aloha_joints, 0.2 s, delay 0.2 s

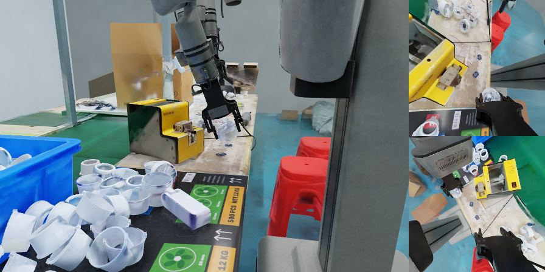R joints 69 83 -129 -92 -90 -89 189, 264 -80 194, -12 14 -98, 87 -45 -17, 62. L joints -37 -87 127 91 -83 -85 32, 191 138 98, -30 -26 -92, -93 -13 34, 52. Camera 105 845 274, 19 -95 -26, -98 -20 0
[-0.652, -1.514, 2.209, 1.596, -1.440, -1.477, 0.550, 0.82, 1.202, 1.440, -2.251, -1.602, -1.578, -1.549, 3.305, 0.99]

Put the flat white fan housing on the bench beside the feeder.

[-0.656, -1.527, 2.305, 1.741, -1.264, -1.446, 0.490, 0.62, 1.282, 1.550, -2.365, -1.349, -1.646, -1.585, 3.189, 1.00]
